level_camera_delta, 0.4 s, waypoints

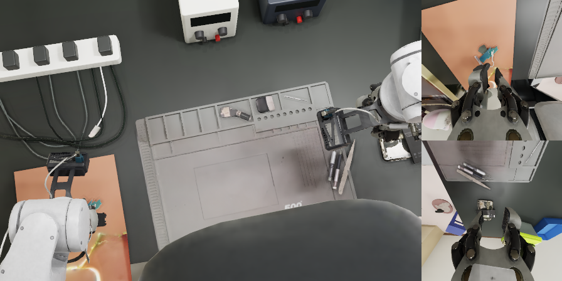R 298 943 202, 1 100 -1, -22 1 98, 44. L -235 1010 26, -2 100 7, 100 2 3, 10. Camera 1078, 0 99 17, 100 0 0

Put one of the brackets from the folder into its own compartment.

R500500500500500500501 L502528488491500500499
